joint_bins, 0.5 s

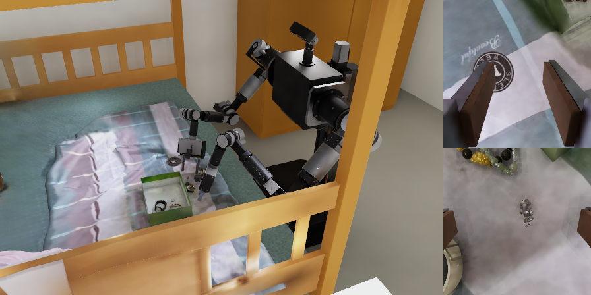R joints 133 -92 -107 -73 29 91 -25, 556 -119 46, 26 42 -87, 74 -66 -10, 74. L joints -137 -81 142 -99 -32 105 -29, 611 262 200, 32 -9 -94, -49 -87 -8, 30. Camera 959 1473 1308, -28 -78 -56, -94 34 0

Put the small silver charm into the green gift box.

190 103 92 213 115 164 108 255 128 128 128 128 128 128 128 99
